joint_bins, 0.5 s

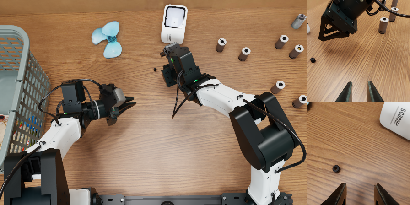R joints 29 117 69 5 2 2, 464 -4 68, 65 32 -69, 43 -90 0, 28. L joints 5 89 36 0 63 51, 312 123 126, 33 -87 -36, -93 -36 2, 13. Camera 33 29 902, 33 3 -94, -1 -100 -4

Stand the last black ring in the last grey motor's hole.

134 149 150 126 125 124 76 128 128 128 128 128 128 35
